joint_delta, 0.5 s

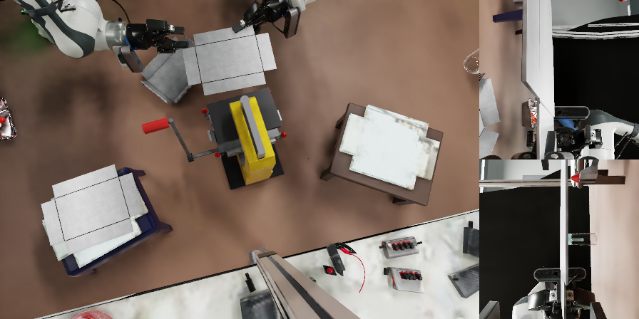R joints 15 4 27 -163 147 103 -85, 286 -79 217, 27 96 1, -1 1 -100, 70. L joints -20 4 -25 -164 -153 102 88, 285 86 205, 34 -94 0, -3 -1 100, 3. Camera 872 -43 1078, -20 5 -98, 23 97 0

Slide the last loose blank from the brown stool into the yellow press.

R530575517594545552458460 L495522497533476508514497
